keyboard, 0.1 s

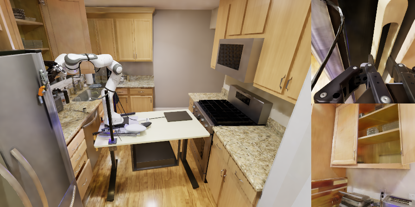R -825 297 1044, -21 50 -84, -97 0 24, 26. Camera 893, 0 38 92, 100 0 0

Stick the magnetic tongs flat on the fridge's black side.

> x26
